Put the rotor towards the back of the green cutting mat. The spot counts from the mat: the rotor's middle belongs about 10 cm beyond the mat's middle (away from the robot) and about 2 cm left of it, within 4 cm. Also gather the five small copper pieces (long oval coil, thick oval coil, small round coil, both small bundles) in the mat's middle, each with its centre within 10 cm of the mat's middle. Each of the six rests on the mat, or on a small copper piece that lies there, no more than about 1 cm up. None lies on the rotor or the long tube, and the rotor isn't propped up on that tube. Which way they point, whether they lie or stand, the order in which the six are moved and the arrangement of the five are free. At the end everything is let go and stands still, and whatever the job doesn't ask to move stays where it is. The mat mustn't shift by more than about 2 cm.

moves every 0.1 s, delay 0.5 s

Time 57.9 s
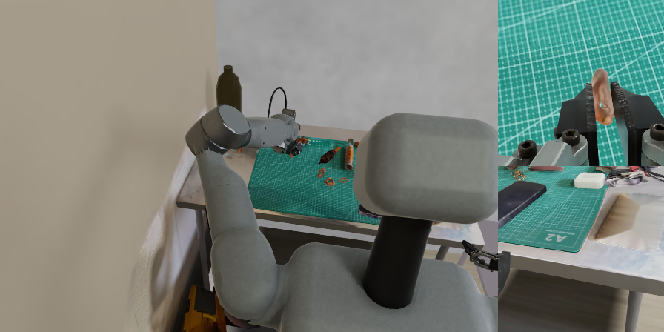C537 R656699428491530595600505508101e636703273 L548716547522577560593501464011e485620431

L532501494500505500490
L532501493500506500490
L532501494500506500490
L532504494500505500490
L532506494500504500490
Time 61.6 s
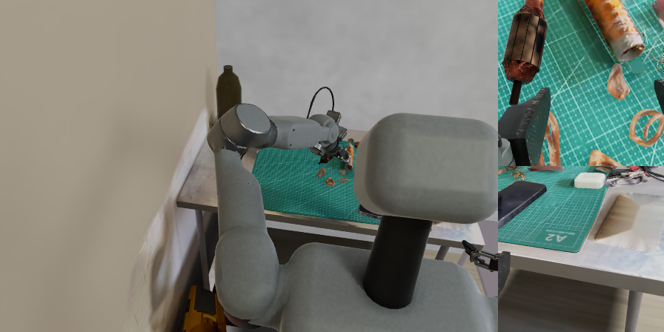C537 R656699428491530595600505508101e636703273 L585711533536577553582500443059e495621433

L345515588508479493500e446532496
L379515561505484497500e461523496
L360520547505484499500e460525492
L347517538508485499500e456527488
L365518526505485502500e464520489
L426512508502493502500e482511493
L485502503e496505499
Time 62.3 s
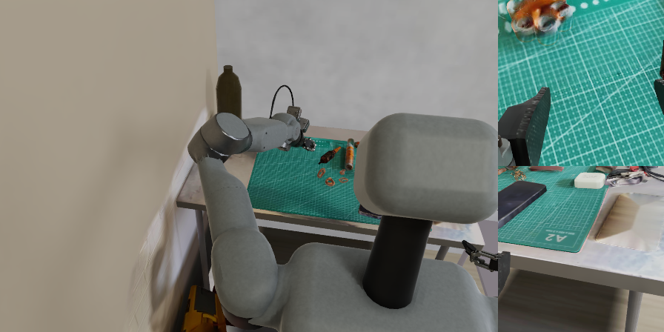C537 R656699428491530595600505508101e636703273 L550714555532570564591498458059e483627432

L482502502
L496500501
hold
hold
hold
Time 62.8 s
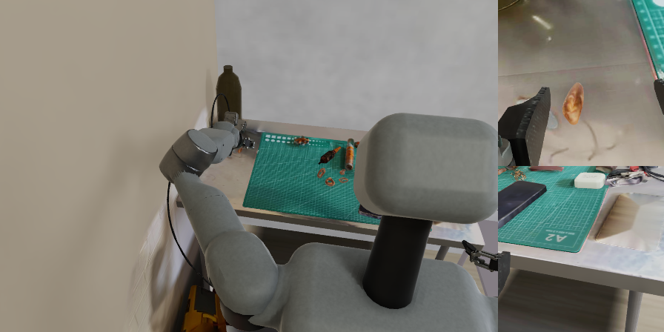C537 R656699428491530595600505508101e636703273 L500720568520565574597500474059e468636429

hold
L501510504500500500484
L503519509500500500484
L503522509500499500489
L500517509
L498510506500500500492
L498507502500500500492
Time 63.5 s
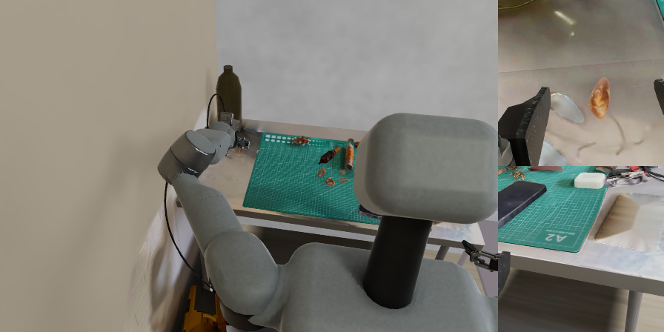C537 R656699428491530595600505508101e636703273 L497720569519564574597501475057e468637429

L497503501500499500460
L499502500500499500462
L499502499500500500475
L499502499500500500493
L499502499500500500493
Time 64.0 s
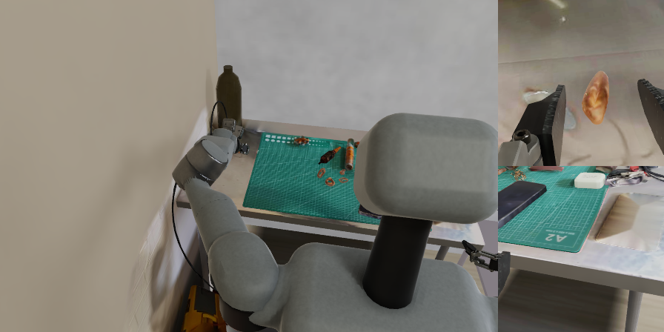C537 R656699428491530595600505508101e636703273 L499728572519564574597501475039e474644432

L499502499499500500493
L502491498
L504479497
L508466497
L510461498
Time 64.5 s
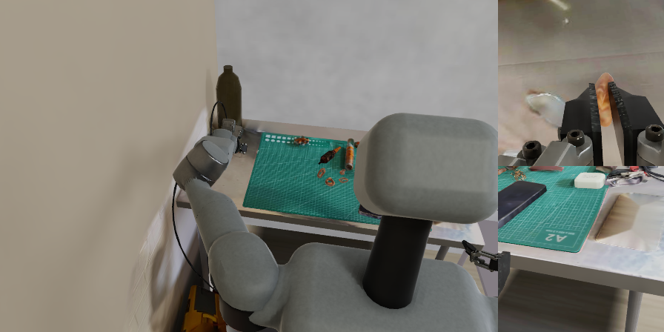C537 R656699428491530595600505508101e636703273 L498728572519564574597501475007e474644431

L508475499
L504490500
hold
hold
hold
hold
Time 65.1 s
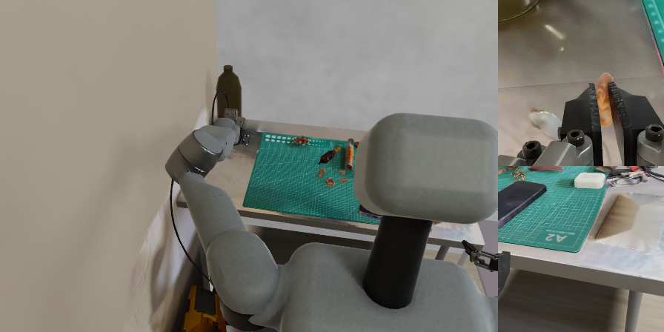C537 R656699428491530595600505508101e636703273 L501717571519565574597501475007e471637430

L512499495
L524499490501501500493
L536499487500503499493
L536500486500503499493
L535498486500503499493
L536499485500503499493
L535498487500503499493
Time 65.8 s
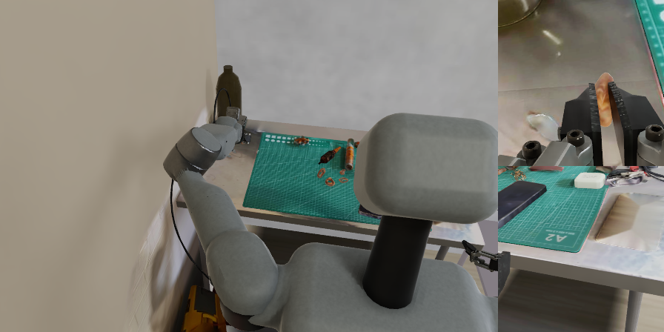C537 R656699428491530595600505508101e636703273 L503716570518565574597501476008e471635430

L537499486
L537498486500503500493
L538498485500503500493
L537498486500503499493
L538499486500503499493
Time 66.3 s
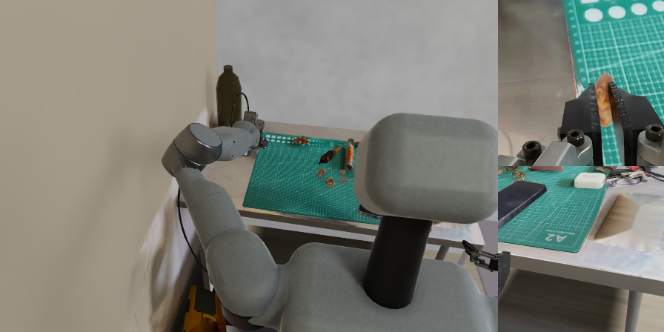C537 R656699428491530595600505508101e636703273 L519716562521565573596501472008e470631429

L536499486
L537498486500503499493
L537498486500504499493
L535498487
L536499486500502499493
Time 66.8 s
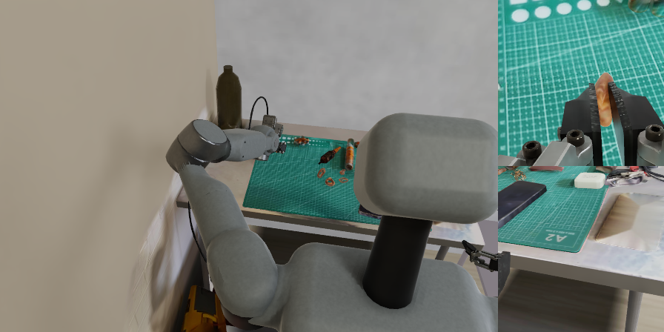C537 R656699428491530595600505508101e636703273 L535716555524565572595501468008e473629430

L537498485500503499493
L535499486500503500493
L536498486
L537499485501503499493
L537499485501503499493
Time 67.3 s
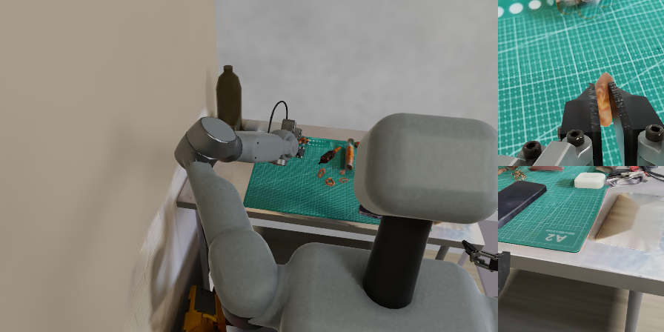C537 R656699428491530595600505508101e636703273 L552716548526565572594501465008e478628431

L534504485
L535506485499502499493
L531515486
L527520489
L518525492
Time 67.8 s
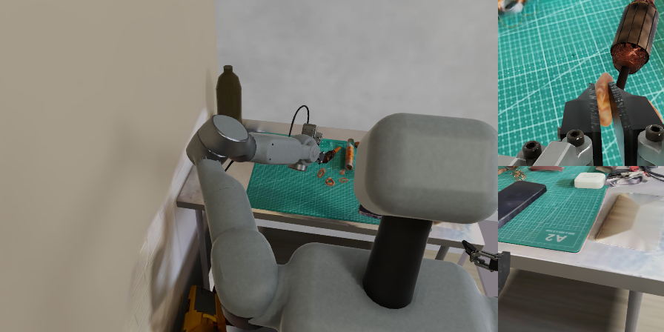C537 R656699428491530595600505508101e636703273 L568716541529564571592501461008e484627433

L511524496
L503516500
L502509501
L501502502501501500522
L501501500500501500522e497506500
